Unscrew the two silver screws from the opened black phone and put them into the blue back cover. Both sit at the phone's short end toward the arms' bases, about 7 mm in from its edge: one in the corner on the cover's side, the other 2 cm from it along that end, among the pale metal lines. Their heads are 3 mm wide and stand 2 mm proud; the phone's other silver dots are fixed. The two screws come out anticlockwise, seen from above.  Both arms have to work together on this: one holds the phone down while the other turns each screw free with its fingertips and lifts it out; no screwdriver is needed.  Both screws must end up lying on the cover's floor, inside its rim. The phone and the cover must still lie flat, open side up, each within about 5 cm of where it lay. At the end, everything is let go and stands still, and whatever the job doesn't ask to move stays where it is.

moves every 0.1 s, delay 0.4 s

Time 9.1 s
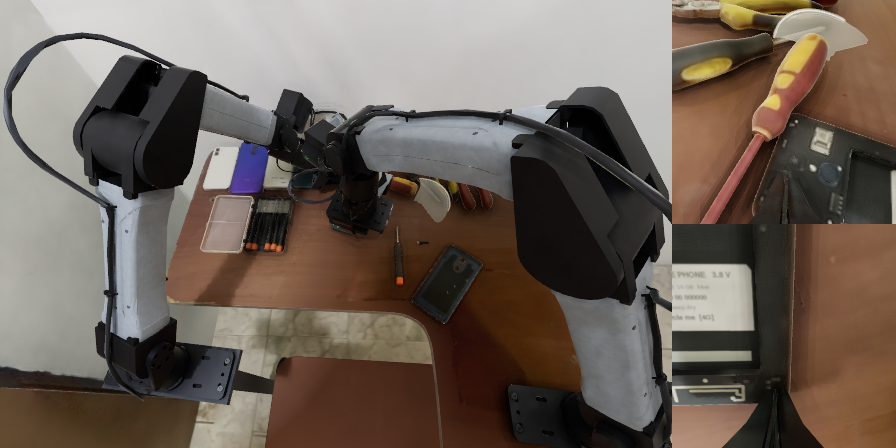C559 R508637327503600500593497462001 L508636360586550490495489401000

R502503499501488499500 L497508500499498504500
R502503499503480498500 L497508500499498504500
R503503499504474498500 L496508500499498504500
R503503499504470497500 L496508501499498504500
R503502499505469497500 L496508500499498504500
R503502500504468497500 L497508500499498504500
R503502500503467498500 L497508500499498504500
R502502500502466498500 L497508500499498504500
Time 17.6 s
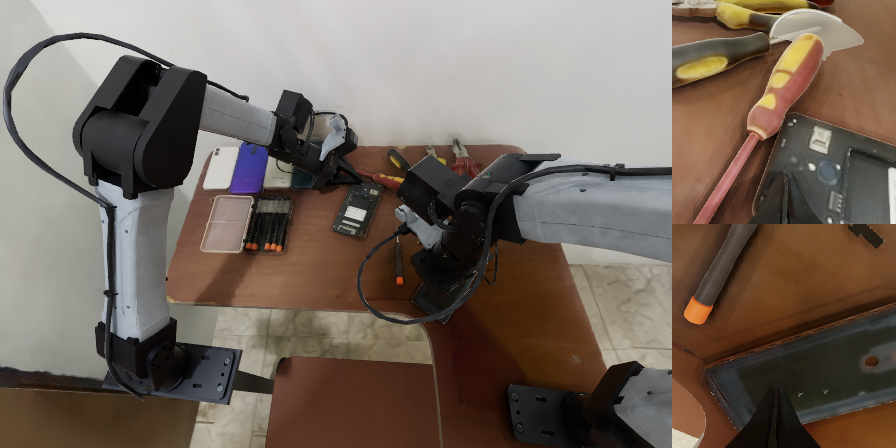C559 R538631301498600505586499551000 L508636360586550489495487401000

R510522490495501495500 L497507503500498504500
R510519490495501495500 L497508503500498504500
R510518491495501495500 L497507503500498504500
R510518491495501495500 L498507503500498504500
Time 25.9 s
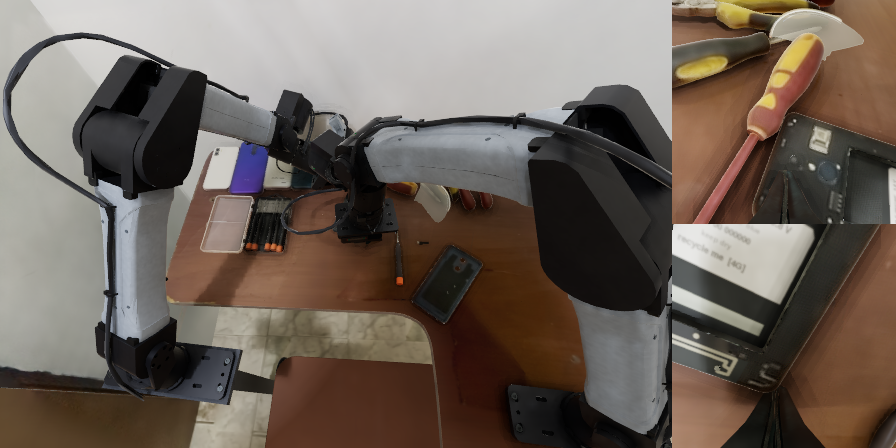C559 R510638324502600501600498508002 L508636360586550489495487401000

R503497498 L498508503500498504500
R503489499 L498507503500498504500
R502481500 L497508503500498504500
R500482501 L497508503500498504500
R495482507503500502500 L497508503500498504500
R494483508504500503500 L498507503500498504500
R494484508504500503500 L498507503500498504500
R494484508504500503500 L497507503500498504500
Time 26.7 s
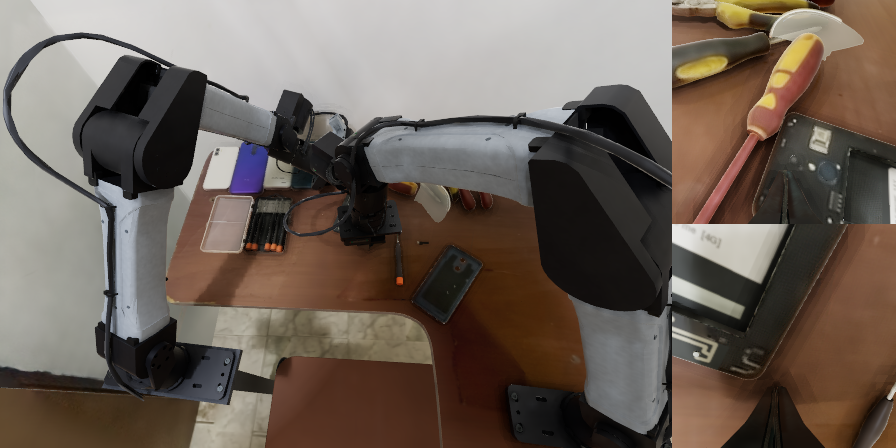C559 R512638322505600498600495508002 L508636360586550489495487401000

R494484507503500503500 L497508503500498504500
R495485507503500503500 L497507503500498504500
R496487505503500502500 L497507503500498504500
R499490503 L497508503500498504500
R499491503 L498508503500498504500
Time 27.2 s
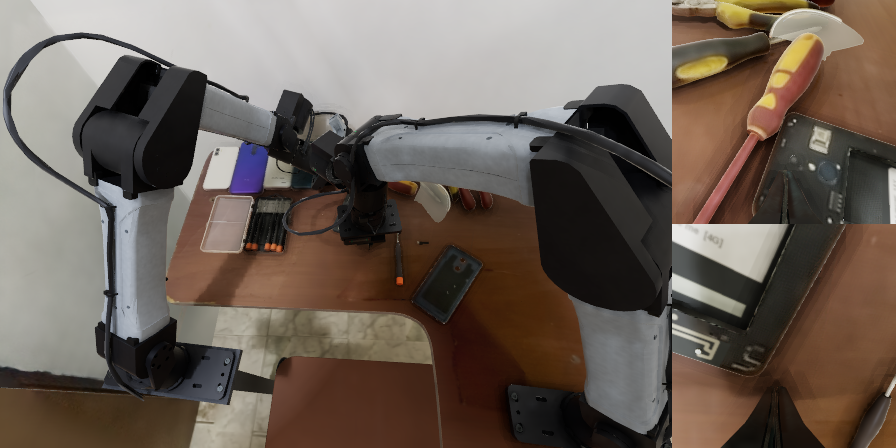C559 R512638322505600498600495508002 L508636360586550489495487401000

R499493502 L498508503500498504500
R500497502 L498507503500498504500
L497508503500498504500
L497507503500498504500
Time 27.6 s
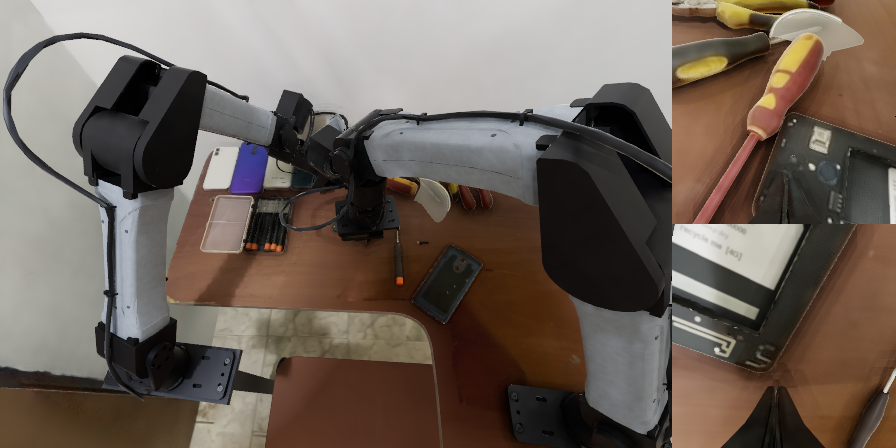C559 R510635323503600500600497508002 L508636360586550489495487401000

L497507503500498504500
R503489498500505500500 L497508503500498504500
R505477496500509500500 L497508503500498504500
R514467489501513501500 L498507503500498504500
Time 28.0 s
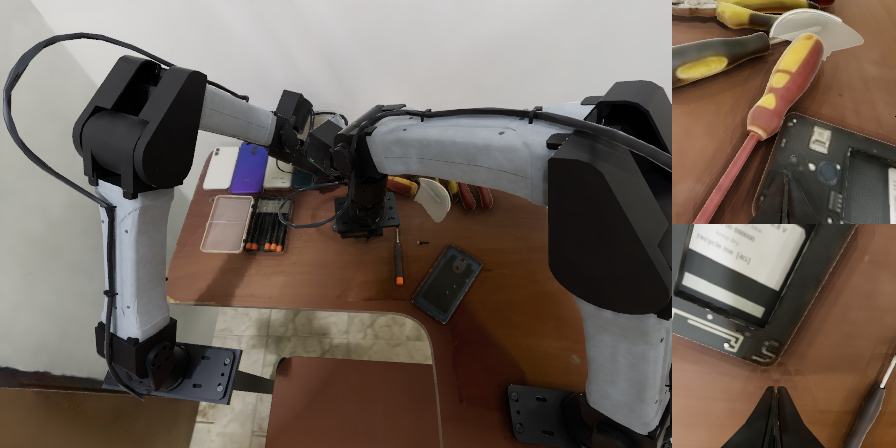C559 R510634324502600501600498508002 L508636360586550489495487401000

R521462484502515502500 L498507503500498504500
R531474476501514500500 L497508503500498504500
R538491471498513498500 L497507503500498504500
R541504470497512497500 L497507503500498504500
R541512471496512497500 L497508503500498504500
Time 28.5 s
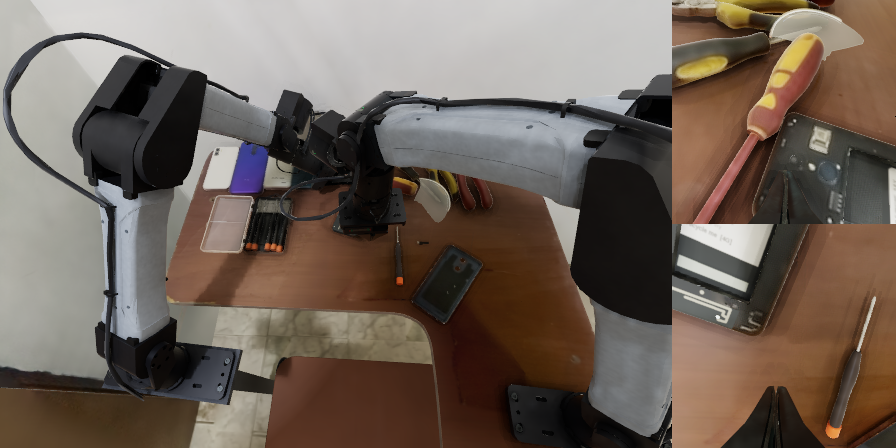C559 R513626321502600501600498501002 L508636360586550489495487401000

R539515473498512498500 L498507503500498504500
R537518474498512499500 L498508503500498504500
R535525475498512498500 L497508503500498504500
R531530478498512498500 L497507503500498504500
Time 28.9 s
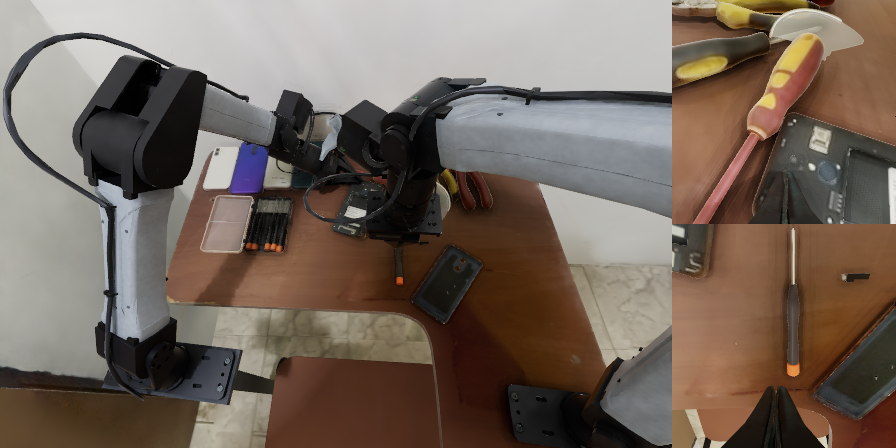C559 R524618312502600502599498489002 L508636360586550489495487401000

R527531480497511498500 L497508503500498504500
R521524486497509497500 L498508503500498504500
R514522490497509498500 L498508503500498504500
R510523494498508499500 L497507503500498504500
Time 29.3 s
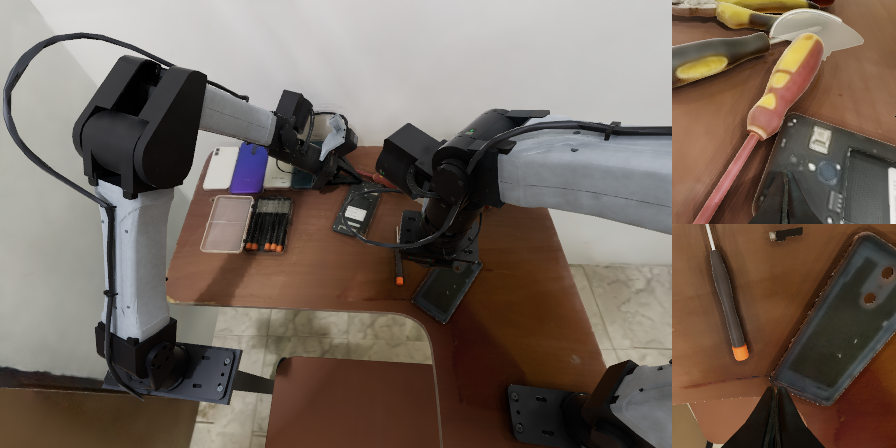C559 R534622304501600502598499479002 L508636360586550489495487401000

R511525493497508498500 L497508503500498504500
R511523492497508498500 L497507503500498504500
R510521492497507498500 L497508503500498504500
R509521493496505497500 L498508503500498504500
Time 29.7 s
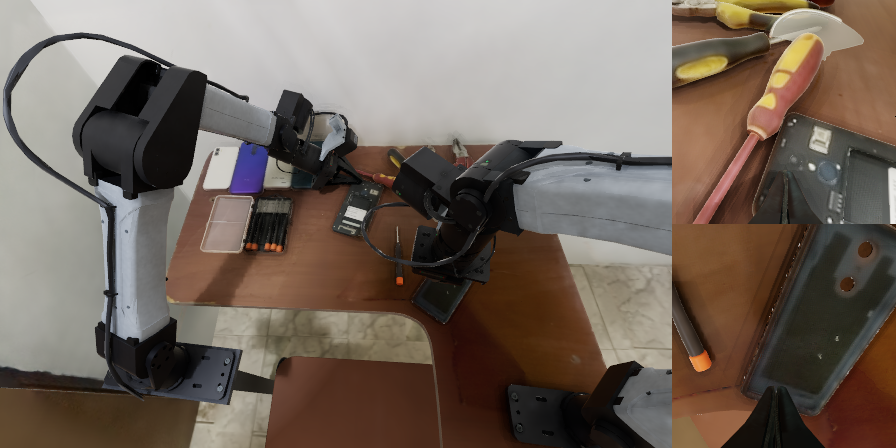C559 R539627301502600502596499471002 L508636360586550489495487401000

R508520494496504497500 L498507503500498504500
R508520494496503497500 L497507503500498504500
R509522492495502496500 L497507503500498504500
R510522492495502496500 L497507503500498504500
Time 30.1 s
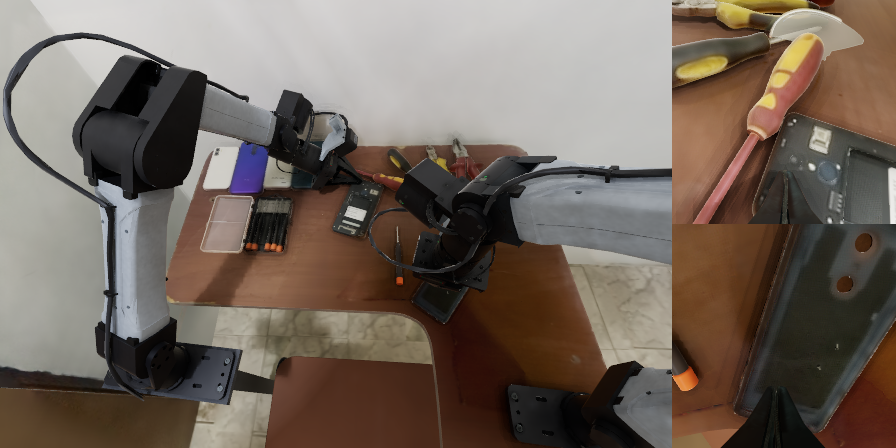C559 R540631300501600503594500466002 L508636360586550489495487401000

R509520492495502496500 L498507503500498504500
R509518492495502496500 L498507503500498504500
R509517493496502497500 L497508503500498504500
R509516493496501497500 L497508503500498504500
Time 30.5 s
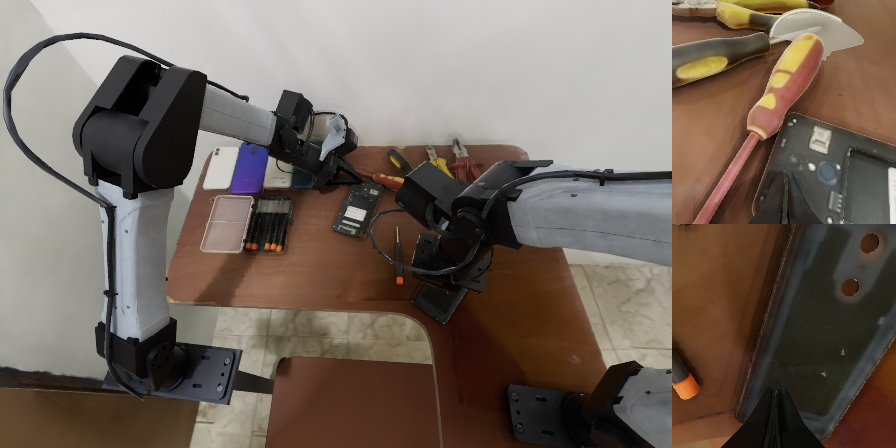C559 R540633301500600503593501464002 L508636360586550489495487401000

R510516492495501496500 L497508503500498504500
R509515492495501496500 L497507503500498504500
R507512494496501497500 L497508503500498504500
R504507496 L498508503500498504500
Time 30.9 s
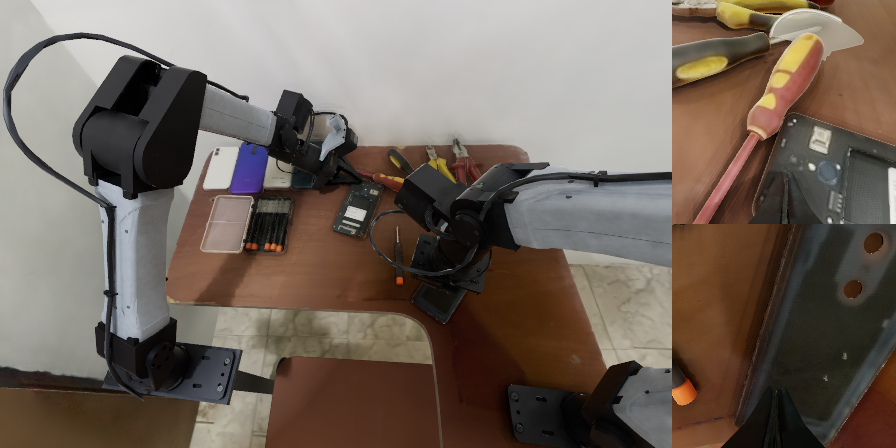C559 R540634301500600503593501464002 L508636360586550489495487401000

R502503499 L498508503500498504500
R501502499 L497508503500498504500
L497508503500498504500
L497507503500498504500
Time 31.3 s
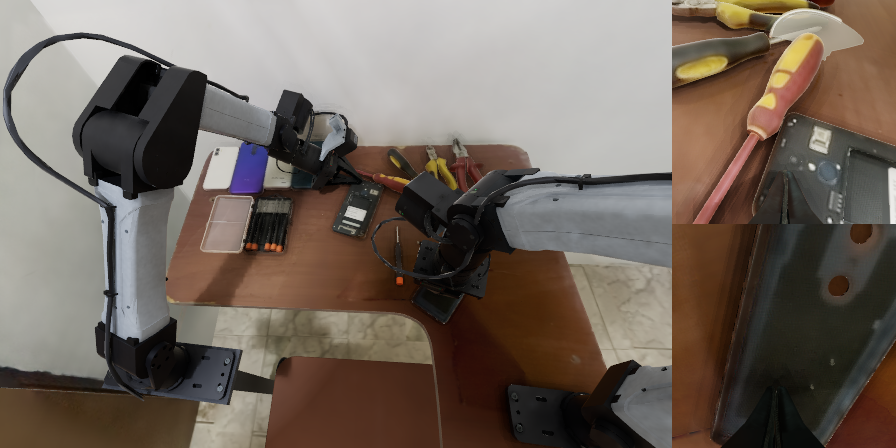C559 R542637299504600500593497463002 L508636360586550489495487401000

L497507503500498504500
L498507503500498504500
R499500500500500500514 L498507503500498504500
R499500500500500500508 L497508503500498504500
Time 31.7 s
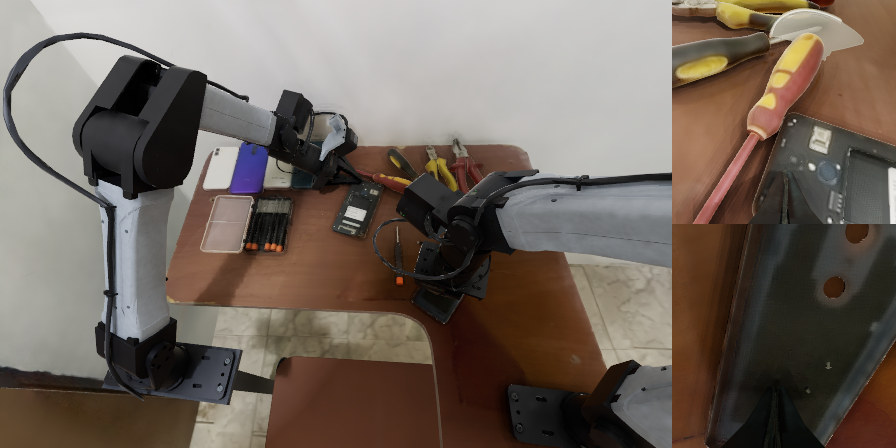C559 R542637299504600499593496463002 L508636360586550489495487401000

L497508503500498504500
L497507503500498504500
L498508503500498504500
L498508503500498504500
L497508503500498504500
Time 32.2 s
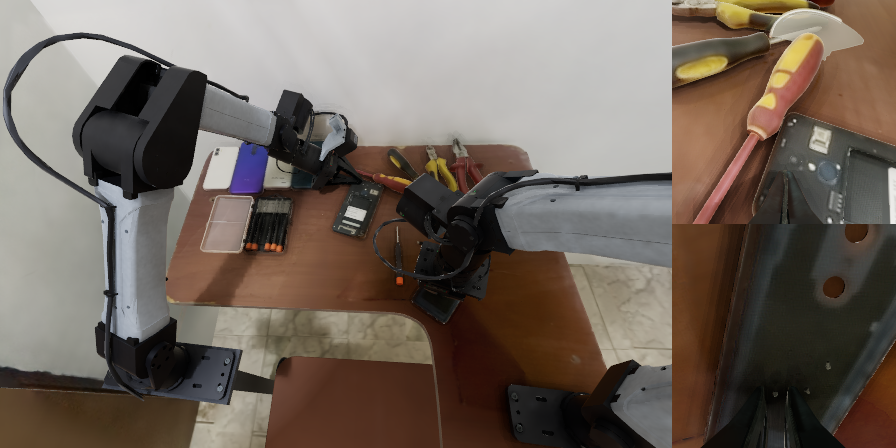C559 R542638299504600499593496463012 L508636360586550489495487401000

R499493500 L497507503500498504500
R499485500 L497507503500498504500
R497475503 L498507503500498504500
R492465509502500502500 L498507503500498504500
R481457522505500504500 L497508503500498504500
R474455530505500505500 L497507503500498504500
R469464535505500504500 L497507503500498504500
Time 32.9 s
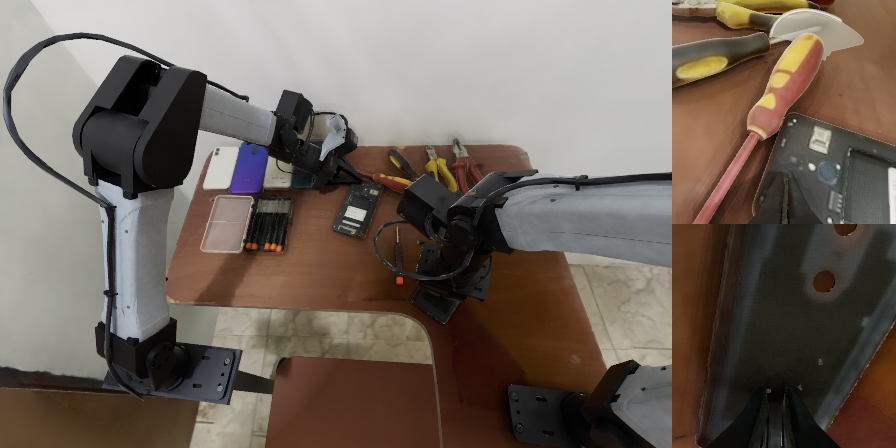C559 R543637297506600497593493463010 L508636360586550489495487401000

R469477534502500502500 L497507503500498504500
R473486528 L498507503500498504500
R472489528 L498507503500498504500
R469491531 L497507503500498504500
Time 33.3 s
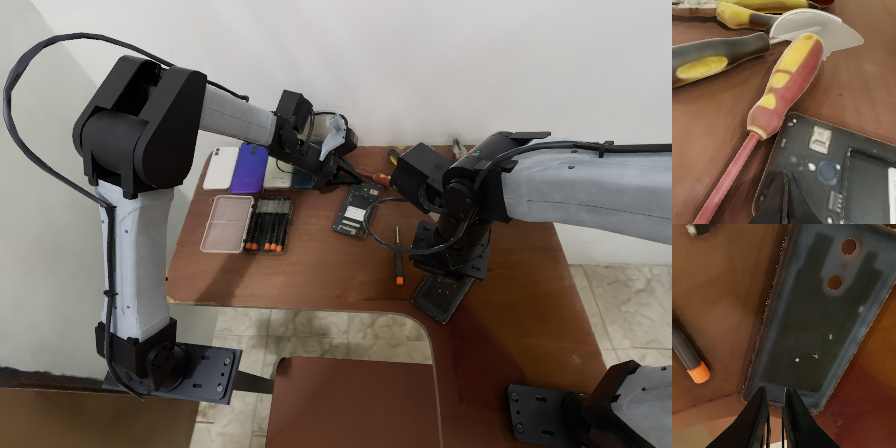C559 R538625303504600499593496463010 L508636360586550489495487401000

R470493530 L497508503500498504500
R470498528 L497507503500498504500
R468500527 L498507503500498504500
R468501525 L498508503500498504500
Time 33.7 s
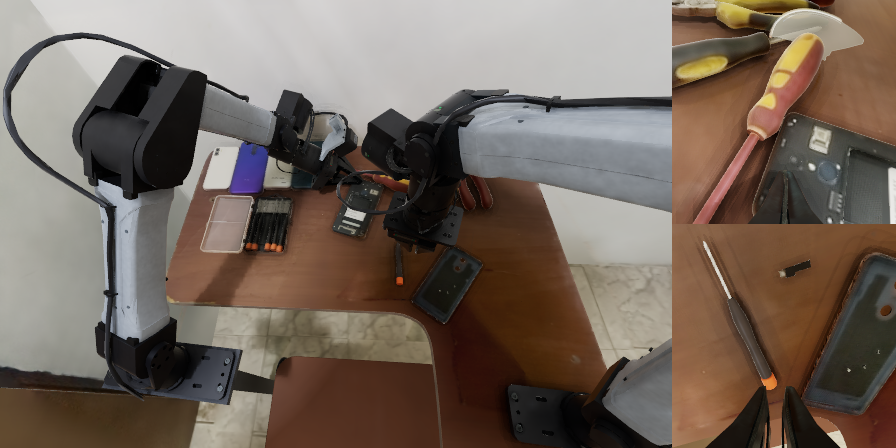C559 R529622314504600499592496462010 L508636360586550489495487401000

R467505521 L497507503500498504500
R467507518 L497508503500498504500
R471507514 L497507503500498504500
R476509507 L497507503500498504500
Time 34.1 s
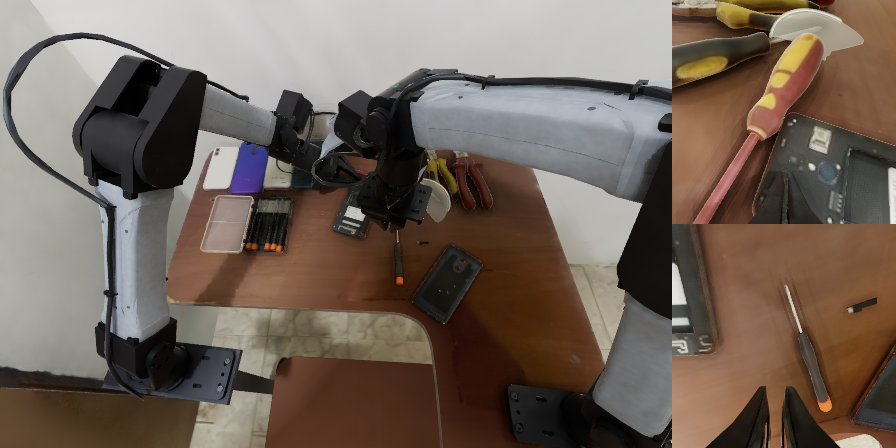C559 R520623324504600499592496461010 L508636360586550489495487401000

R480509502 L498507503500498504500
R481508500 L498507503500498504500
R485505499 L497507503500498504500
R487503498 L497508503500498504500
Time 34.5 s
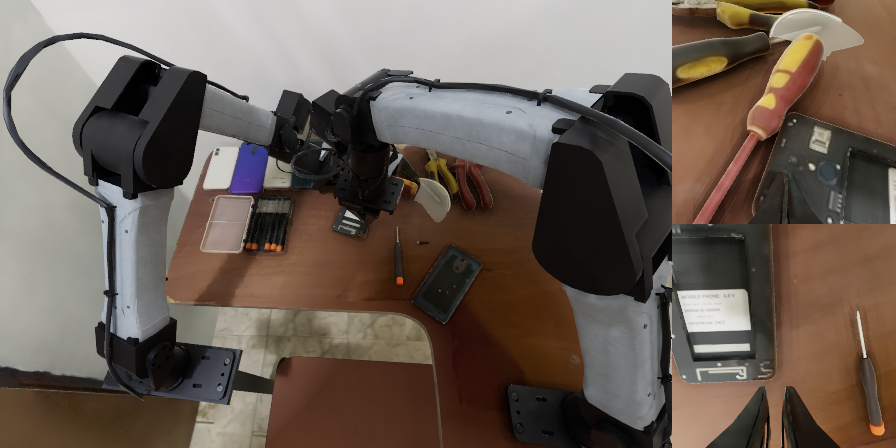C559 R511628330504600499592496461010 L508636360586550489495487401000

R488502498 L497508503500498504500
R488503497 L497507503500498504500
R490505495 L497508503500498504500
R491507494 L498508503500498504500
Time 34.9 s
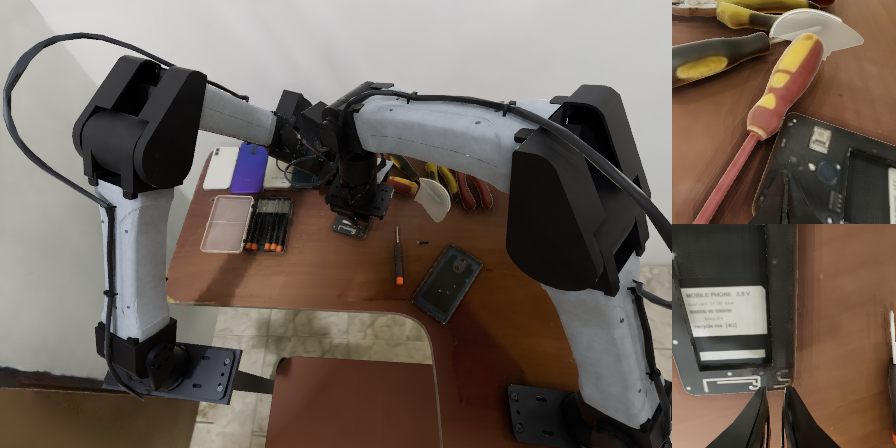C559 R509631330505600498592494461010 L508636360586550489495487401000

R493509493 L498507503500498504500
R495509492 L498507503500498504500
R497508492 L497508503500498504500
R497506494 L497507503500498504500
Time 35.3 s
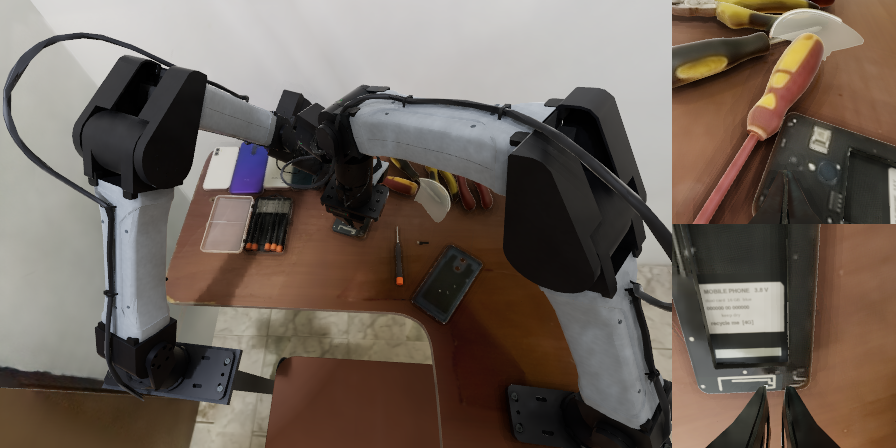C559 R506632330504600500592497461010 L508636360586550489495487401000

R497505495 L497508503500498504500
R497505495 L497508503500498504500
R497504495 L498508503500498504500
R497503495 L498508503500498504500
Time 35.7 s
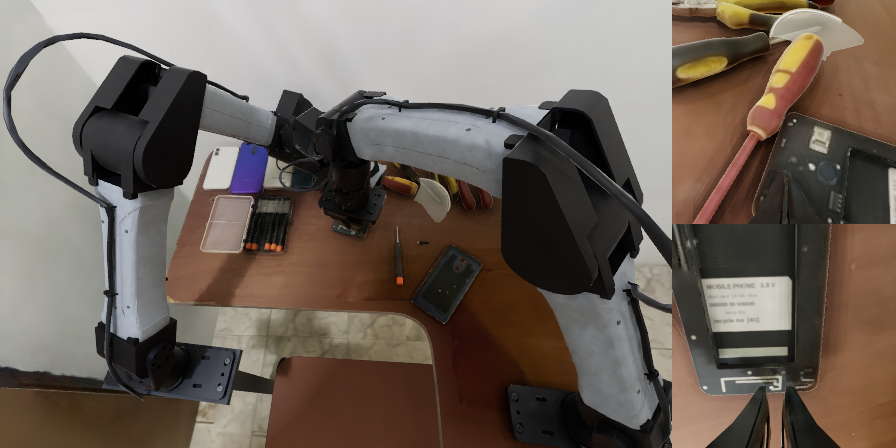C559 R505633330503600500592497461010 L508636360586550489495487401000

R498502497 L497507503500498504500
L497508503500498504500
L497508503500498504500
L497508503500498504500
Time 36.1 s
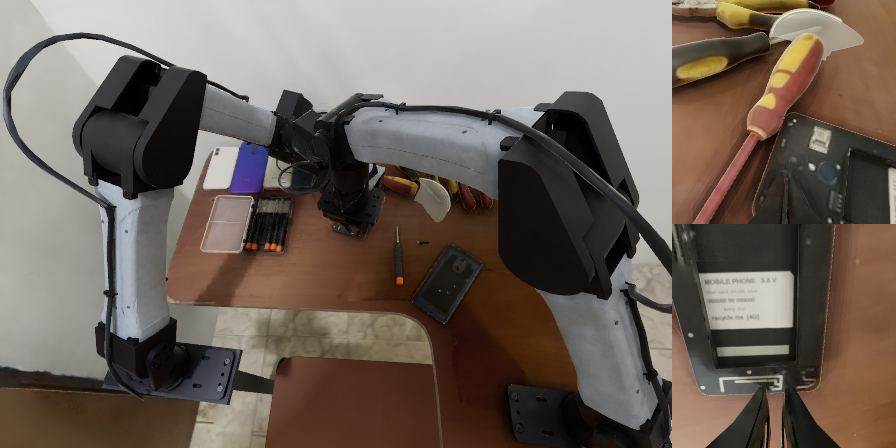C559 R505634329504600500592496462010 L508636360586550489495487401000

L498508503500498504500
L498507503500498504500
L498507503500498504500
R499501498 L497507503500498504500
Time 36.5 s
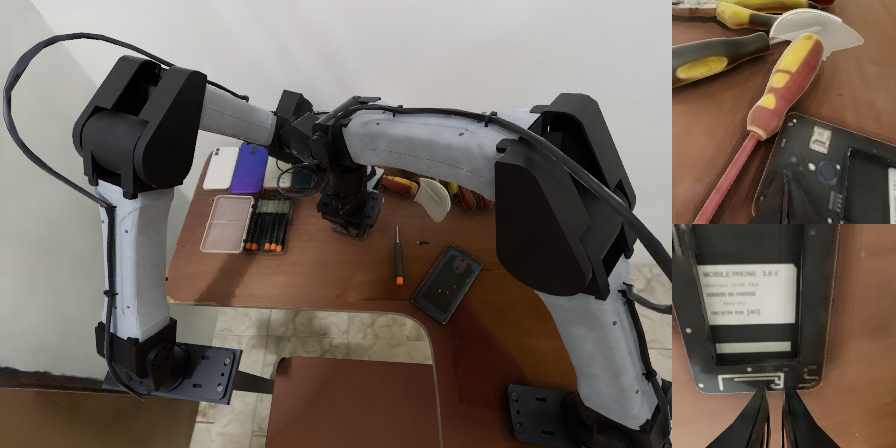C559 R505634328504600499592496462010 L508636360586550489495487401000

R498503497 L497507503500498504500
R498504497 L497507503500498504500
R499504498 L497507503500498504500
R500505499 L497507503500498504500
R500505499 L498507503500498504500
R500505499 L498508503500498504500
R500505499 L497507503500498504500
R500504499 L497508503500498504500
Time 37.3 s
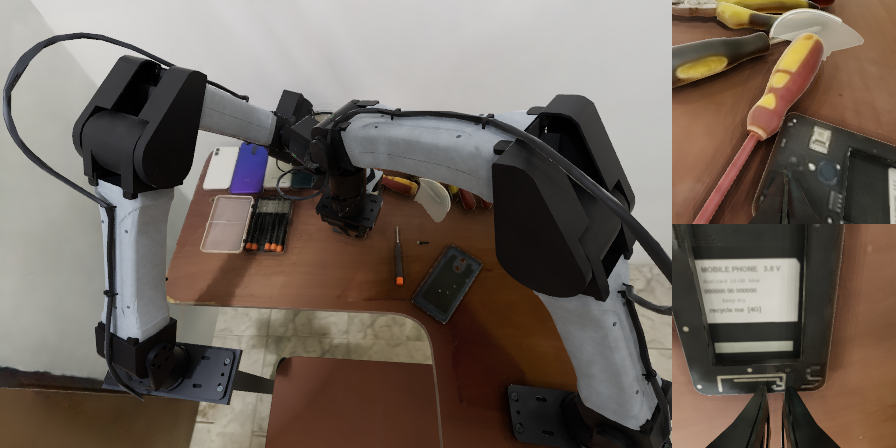C559 R504636328504600499592496462010 L508636360586550489495487401000

R500502499 L497508503500498504500
R500502499 L497508503500498504500
R500502499 L498508503500498504500
R500502499 L498507503500498504500
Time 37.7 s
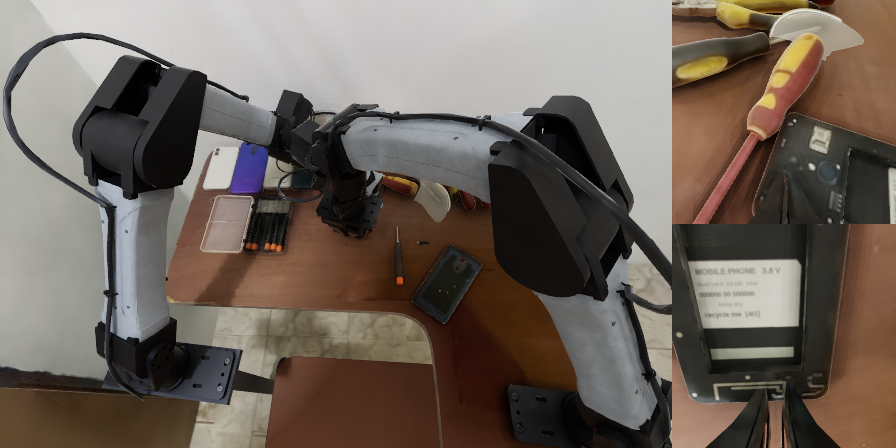C559 R504637328504600499592496462010 L508636360586550489495487401000

R500502499 L497507503500498504500
R500502499 L497507503500498504500
L497507503500498504500
R500502499 L498508503500498504500
R500502499 L498508503500498504500
L497507503500498504500
L497508503500498504500
L497507503500498504500
R500502499500499500495 L498507503500498504500
R500502499500499500495 L498507503500498504500
R502502498499500499495 L497508503500498504500
R502502499 L497508503500498504500
R501502499 L497507503500498504500
R502502499 L498508503500498504500
R501502499 L498507503500498504500
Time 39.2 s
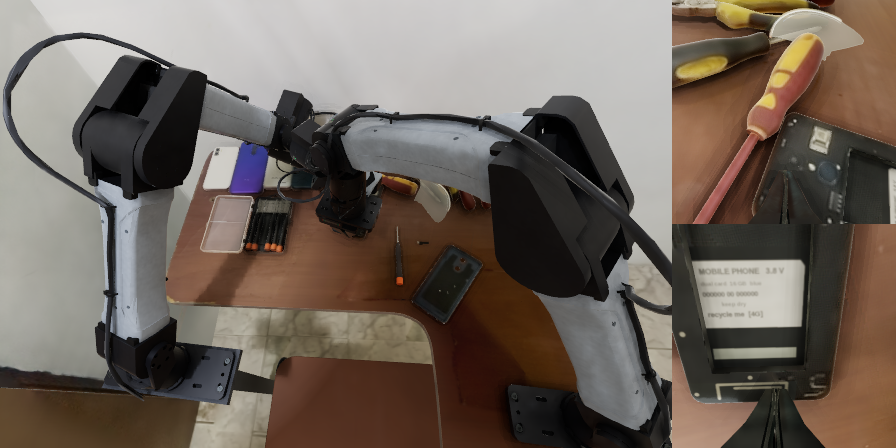C559 R504637328503600500593497462002 L508636360586550489495487401000

R502502499500491499506 L497507503500498504500
R502502499500483499500 L497507503500498504500
R502502499499464499500 L497508503500498504500
R503502499499449499500 L497508503500498504500
R503502499500438499500 L497508503500498504500
R503502499500433499500 L498508503500498504500
R503502500500430499500 L498508503500498504500
R503502500499429499500 L498507503500498504500
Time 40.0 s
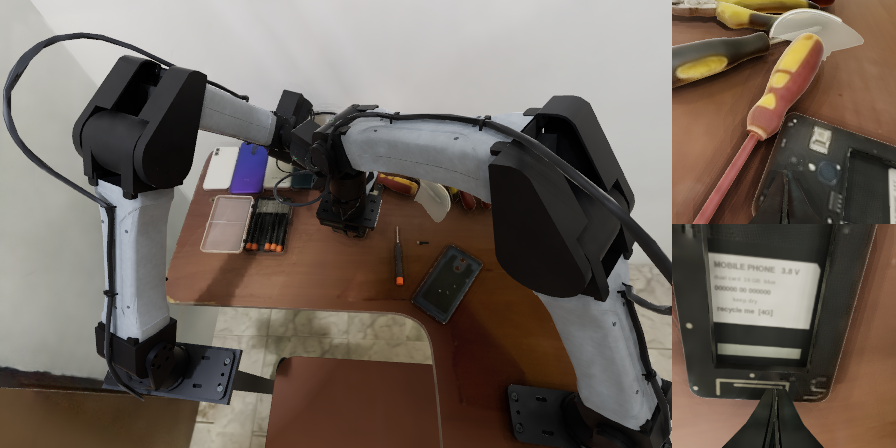C559 R504637328503600500596497472001 L508636360586550489495487401000

R502502501499427500500 L498507503501498504500
R500500500500500500500 L499508502501498504500
R500500500500500500500 L499508502500498504500
R499500500500509501500 L500508501500499504500
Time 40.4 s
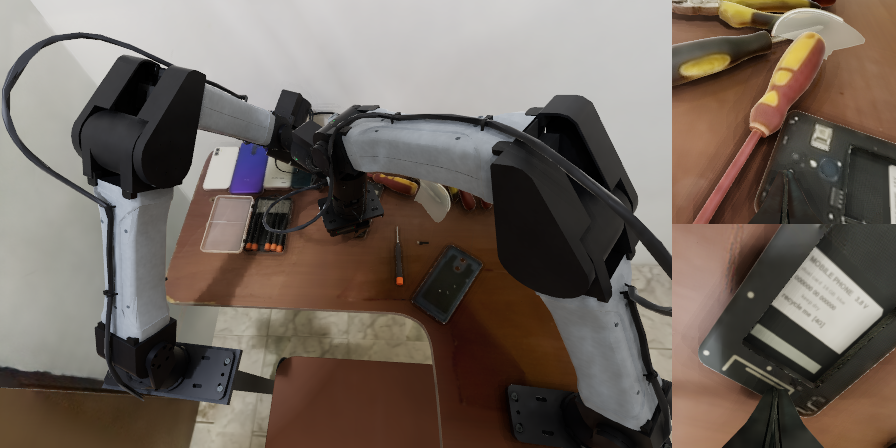C559 R503637328503600502593496537002 L507636360586550489495487401000

L500507501500499504500
L500507501501499504500
L500507501501499504500
R499501500501500502500 L500507501500499504500
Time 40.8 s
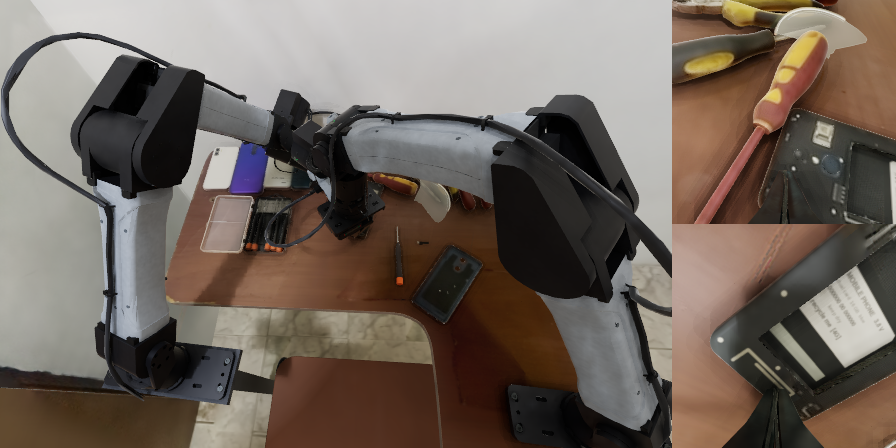C559 R504637328504600503585495552002 L507636360586550490496487401000

R500501500502500504500 L500507501500499504500
R500501500503498504500 L500507501501499504500
R500502500502496503500 L500507501501499504500
R500502500501491502500 L500507501500499504500
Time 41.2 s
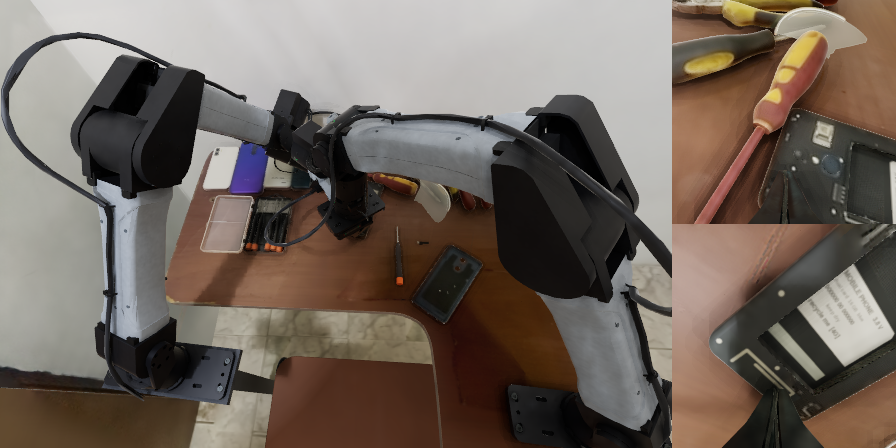C559 R504637328504600503586495551002 L507636360586550490496487401000

R500502500500485501500 L500507501500499504500
R500502500500478501500 L500507501501499504500
R500501500499474501500 L500507501501499504500
R500502500498471500500 L500507501500499504500
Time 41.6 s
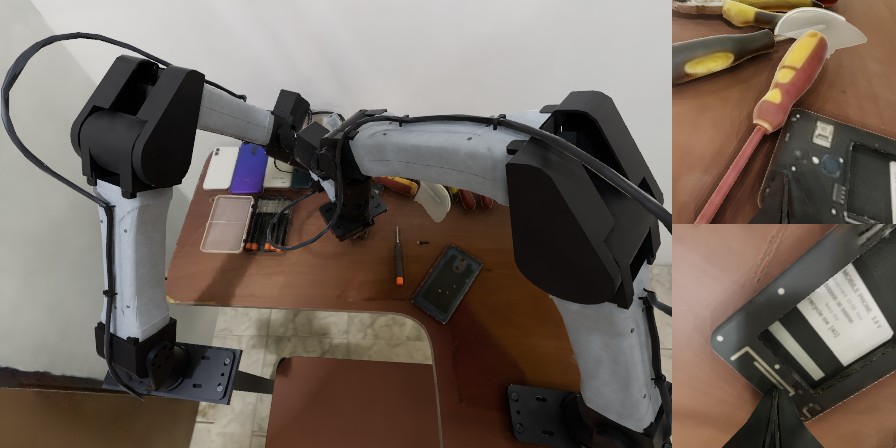C559 R504637328500600506586497551002 L507636360586550490496487401000

R500502501497470499500 L500507501500499504500
R499501501496469499500 L500507501501499504500
R499502501495469498500 L500507501501499504500
R499502501495470498500 L500507501500499504500
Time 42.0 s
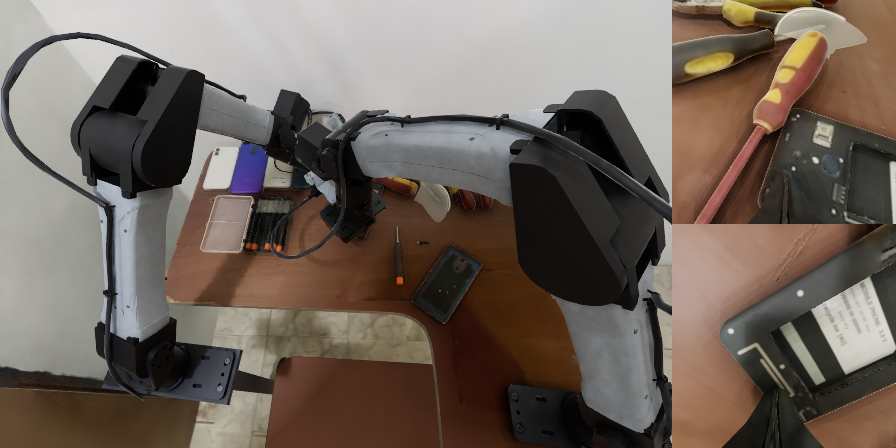C559 R503637328499600507575496565002 L507636360586550490496487401000

R498502501496470498500 L500507501500499504500
R499503501496470499500 L500507501501499504500
R499503501497469500500 L500507501501499504500
R499503501497469500500 L500507501501499504500
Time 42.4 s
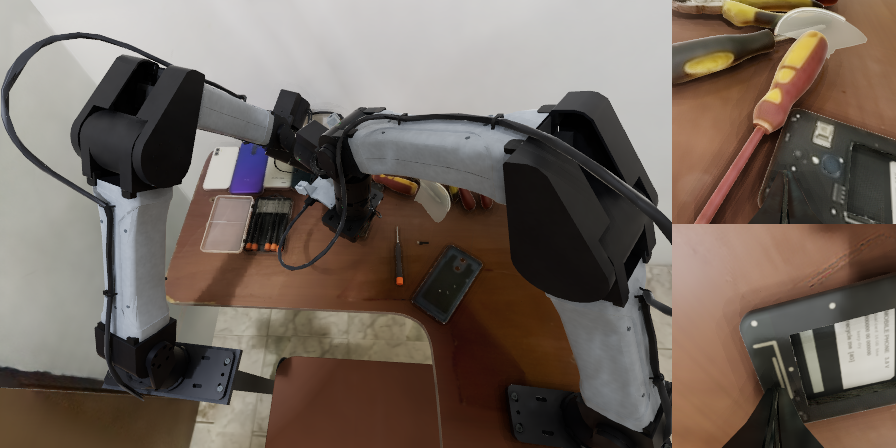C559 R503637328501600505554495584002 L507636360586550490496487401000

R499503501497469501500 L500508501500499504500
R499502501497469501500 L500507501500499504500
R499501500497469501500 L500507501501499504500
R499498500497470501500 L500507501501499504500
